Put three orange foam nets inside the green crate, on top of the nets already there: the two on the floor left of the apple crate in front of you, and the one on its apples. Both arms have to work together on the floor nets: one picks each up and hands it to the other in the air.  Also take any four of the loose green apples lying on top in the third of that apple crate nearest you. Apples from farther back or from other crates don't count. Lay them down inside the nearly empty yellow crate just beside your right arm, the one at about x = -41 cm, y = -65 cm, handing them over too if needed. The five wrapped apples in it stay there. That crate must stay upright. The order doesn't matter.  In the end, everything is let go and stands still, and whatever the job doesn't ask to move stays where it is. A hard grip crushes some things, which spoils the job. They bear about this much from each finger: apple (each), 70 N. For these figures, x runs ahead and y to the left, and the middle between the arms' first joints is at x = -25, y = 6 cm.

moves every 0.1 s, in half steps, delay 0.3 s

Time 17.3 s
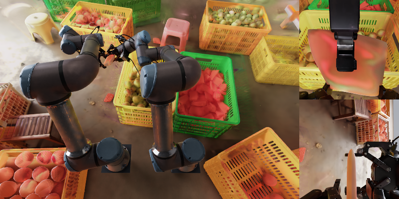C560 R440705449422561508439421506048 L437716446561579494490500400078

R502500500500500500460
hold
R502500500500500500466
R498496500500500500481
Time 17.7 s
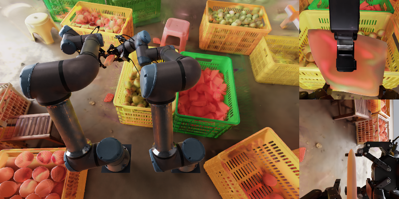C560 R440706449422561508439421506035 L437716446561579494490500400078

R498496500500500500484
R498496500500500500484
R498496500500500500484
R498496500
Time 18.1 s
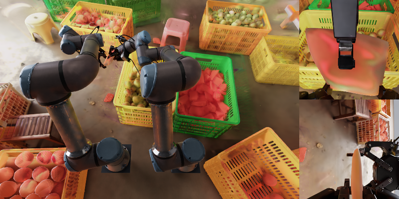C560 R440706449422562508438421506016 L437716446561579494490500400078

R498496500
R498496500
R498494500
R498494500 L502500498500500500514
R498494500 L502500498500500500510
R498494500 L502500498500500500510
R498494500 L502500500500500500510
R498494500 L502498500500500500507
R498496500
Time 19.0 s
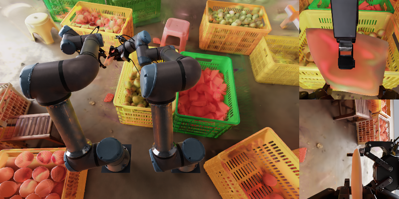C560 R440706449422562508438421507016 L437717446561579494490500400080

hold
hold
hold
hold
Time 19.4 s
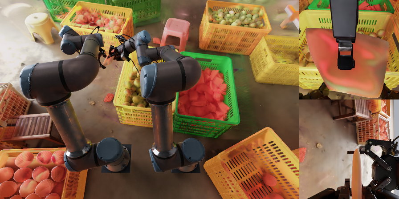C560 R440706449422562508439421506015 L437716446561579494490500400087

hold
R521504512500504500490
R578514542498518498490
R669528583496536496490
R780544622495560491490
R749540605497552492490
R692530575497540494490
R754538577497554494490
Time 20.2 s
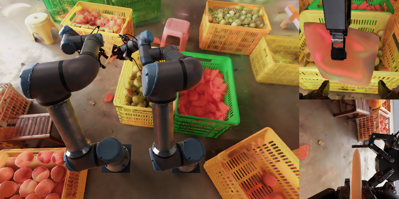C560 R452707456423563515439422512015 L437716446561579494490500400087

R698530555496542496490
R807542564495564493490
R749534546497552494490
R844546535495572493490
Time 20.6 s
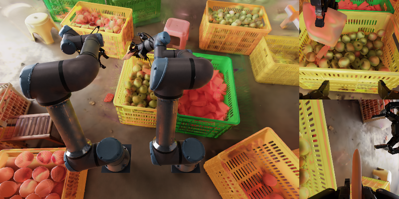C560 R481711467430565530441424526015 L437716446561579494490500400087

R771536520497556494490
R704528510496542496490
R770534492494558495490
R710528488496546496490
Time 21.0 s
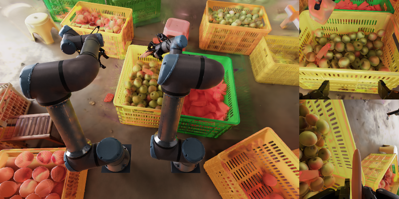C560 R516716473441567545447426542015 L437716446561579494490500400087

R799538465494566495490
R734530466496552496490
R787536439494566495490
R716526449496550498490
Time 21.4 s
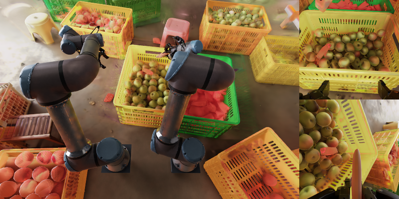C560 R544719472453569555456428553015 L437716446561579494490500400087

R740528427494558497490
R729528418496556498490
R696524423496548498490
R640518441498536500490
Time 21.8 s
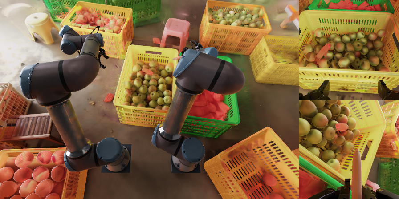C560 R574723467469571563469429563015 L437716446561579494490500400087

R586512460498522500490
R546508478498512500490
R523506488
R511504493
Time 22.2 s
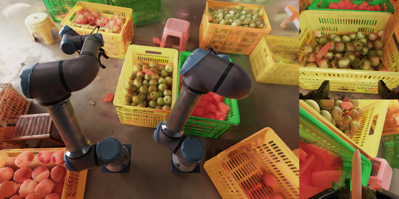C560 R596725459481572567481430569015 L437716446561579494490500400087

R507504495
R502502496
hold
hold
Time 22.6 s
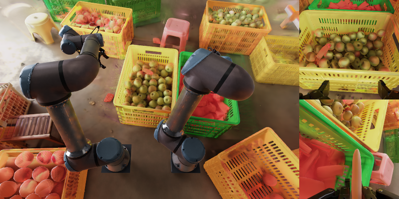C560 R599725457483572567482431570015 L437716446561579494490500400087

hold
R502518504
R505566509
R509630513
R509696513
R502736504
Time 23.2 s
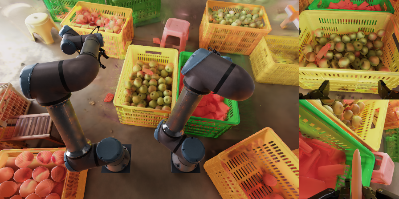C560 R599726457483572567483431570015 L437716446561579494490500400087

R492740495
R489702489
R487642489
R491586491
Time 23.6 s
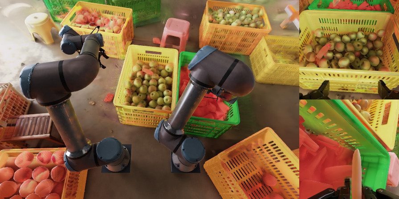C560 R600749459483572567483431570015 L437716446561579494490500400087

R493548493
R496524496
R496514498
R498508500
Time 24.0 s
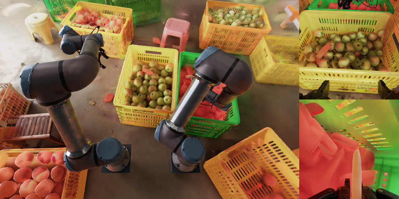C560 R599765457483572567483431570015 L437716446561579494490500400087

R498504500
hold
hold
R500498502500500500522
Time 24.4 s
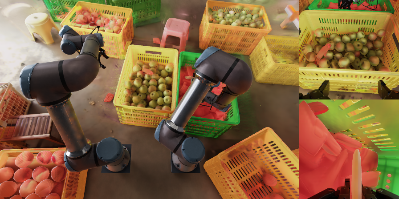C560 R599767457483572567483431570015 L437716446561579494490500400087

R500498502500500500522
R500498502500500500522
R500498500500500500522
R503496488500500500515
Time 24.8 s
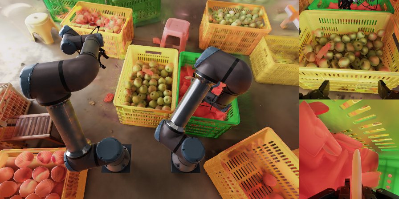C560 R599767457483572567483431570015 L437716446561579494490500400087

R506492476
R509488467
R512486461
R512486459
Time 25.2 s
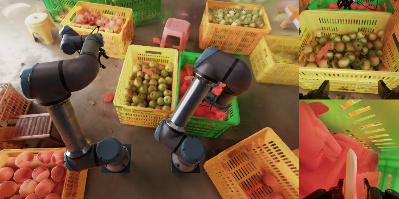C560 R599767456483572567482431570037 L437716446561579494490500400087

R512486461
R512488463
R509478473500500500511
R506468482500500500511
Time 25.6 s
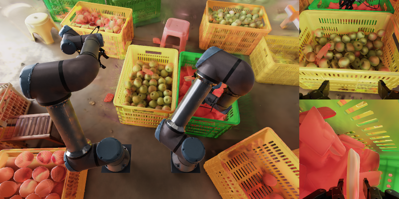C560 R600766452483572567482431570037 L437716446561579494490500400087

R503460490500500500511
R503454494500500500511
R502452496
R502452498
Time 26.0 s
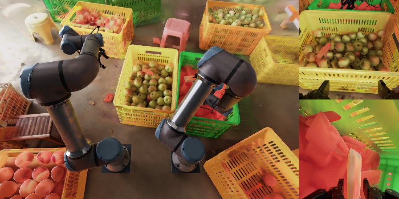C560 R601763449483572567482431570046 L437716446561579494490500400087

R502462498
R502474498
R502484498
R502492498
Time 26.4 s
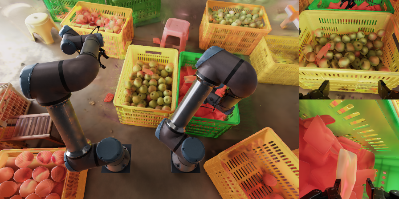C560 R601758449483572567482431570048 L437716446561579494490500400087

R502496498
hold
hold
hold
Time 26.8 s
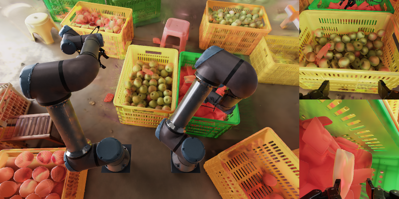C560 R601756449483572567482431570048 L437716446561579494490500400087

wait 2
L500502500
L500504502498498500500
L500510502494494499500
L498516504490488501500
L497522506486484501500
L497528510482478502500
L497536512478472502500
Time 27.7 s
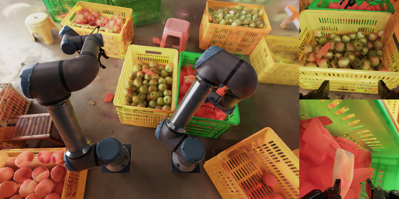C560 R601756449483572567482431570048 L437717446561579493492498400087

L497542514476468504500
L497548514472462503500
L497556514468458503500
L497562514464454502500
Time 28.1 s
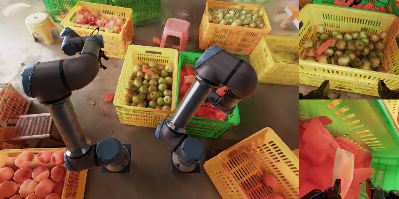C560 R601756449483572567482431570048 L437721447561579493501490400087

L497568514459450504500
L497572514457448504500
L497578514455444504500
L497582512451440505500
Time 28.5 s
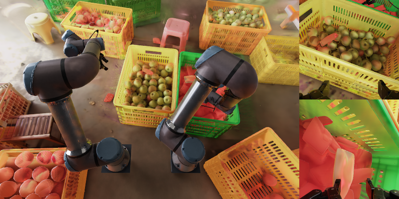C560 R601756448483572567482431570048 L436727449561579493519477405087

L497586512449438505500
L497588510447436505500
L497592510445434505500
L497594508445432507500
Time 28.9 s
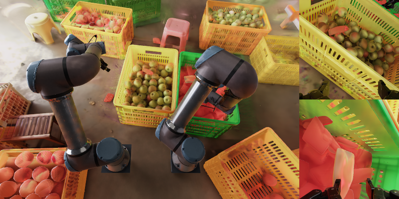C560 R601756449483572567482431570048 L436737450561579493541460418087

L497598508443430507500
L499598506443428507500
L500600504441426506500
L500602500441426506500
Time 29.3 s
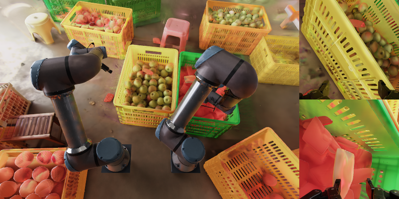C560 R601756449483572567482431570048 L435748451562578492562445443087

L500602498439426506500
L500602496439426506500
L501602494439426506500
L501602492439426506500
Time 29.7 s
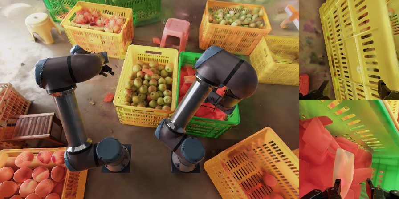C560 R601756449483572567482431570048 L435760452562578492576438479087

L501600492441426506500
L503598490441428506500
L503596488443428507500
L503594486443430507500
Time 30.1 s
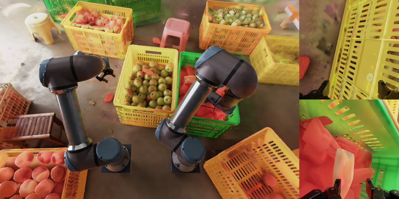C560 R601756449483572567482431570048 L435772451562578491577440519087

L504592484445432507500
L504588484445434507500
L504586482447436507500
L504582482449440505500
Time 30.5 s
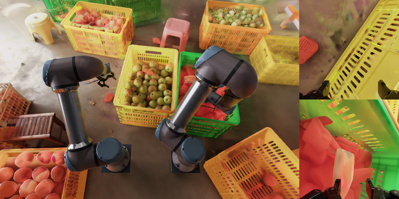C560 R601756449483572567482431570048 L435784450563577491568451555087

L504578482451442505500
L504574482455446506500
L504568482457448506500
L504562482461452504500
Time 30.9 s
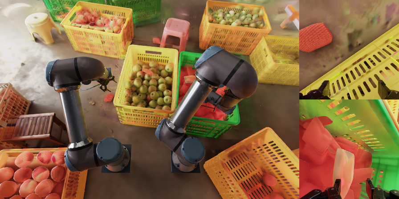C560 R601756449483572567482431570048 L436794448563577491551467580087

L504558482463456504500
L504552484468460503500
L503546486472464503500
L503538488476470504500
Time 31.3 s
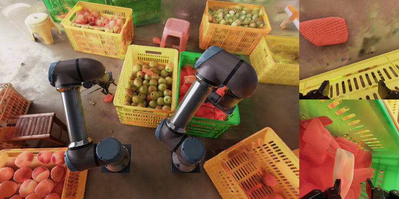C560 R601756449483572567482431570048 L436802446563577491533484593087

L503532488480476502500
L503526490484480502500
L501518492488486501500
L500512496492492501500
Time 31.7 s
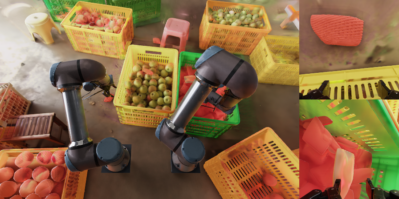C560 R601756449483572567482431570048 L437807444564577491520495598087

L500506498496494500500
hold
hold
hold
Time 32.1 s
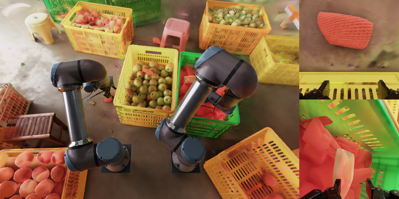C560 R601756449483572567482431570048 L437809443564577491514500599087

hold
L504512504500500500460
L505524507500500500460
L507528509500502500460
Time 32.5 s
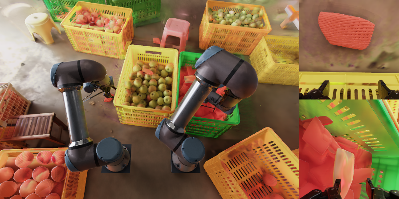C560 R601756449483572567482431570048 L437809443564576491513500599087

L505522511
L505514509500502500460
L503508506500502500460
L504502502500500500460
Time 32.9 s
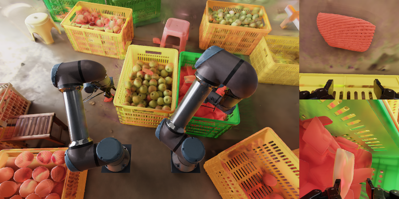C560 R601756449483572567482431570048 L437812444564576491513500599060

L502512502500500500460
L502524502500500500462
L502534502500500502476
L502542502500502502490
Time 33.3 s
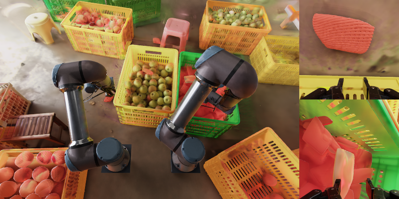C560 R601756449483572567482431570048 L437813444564576491513500599024

L502546502500502502492
L500548500
L500548500
L492540503
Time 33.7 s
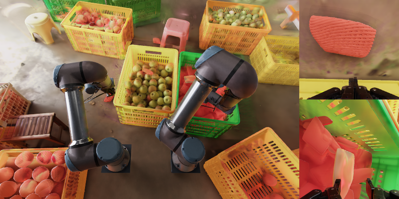C560 R601756449483572567482431570048 L437817444564576491513501599000

L483532506
L473520511
L462512514
L458506516
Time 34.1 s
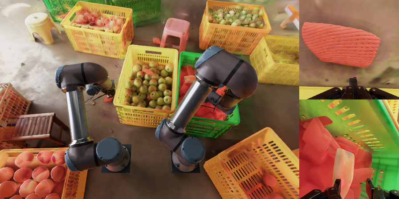C560 R601756449483572567482431570048 L437823445563577491514501599000

L454504516
L463502512
L463500512
L461500512
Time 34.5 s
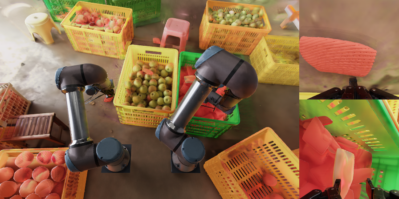C560 R601756449483572567482431570048 L433824446563577491514501599000

L458500514
L454500516
L463500512
L473488509
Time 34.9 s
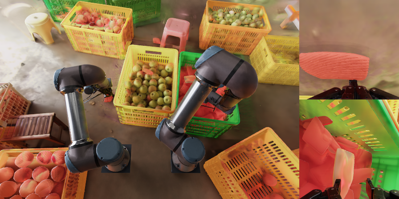C560 R601756449483572567482431570048 L428824448563577491514501599000

L483476506
L492464503
L494462503
L496454504502500500540
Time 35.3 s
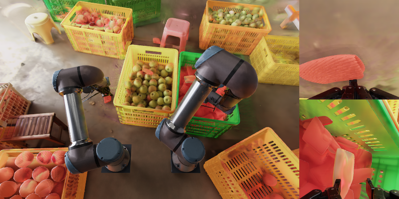C560 R601756449483572567482431570048 L425824449564577490514501599000

L496454502502500500540
L498450502502500500540
L498448502502500500540
L498456502502500500540
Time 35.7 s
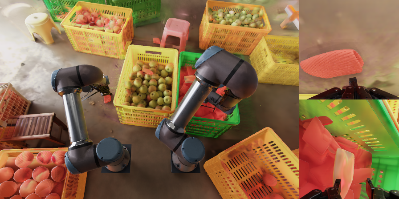C560 R601756449483572567482431570048 L424820449564577490514501599000

L498454502500500500540
L498454502500500500540
L498450502500500500540
L498448502500500500538
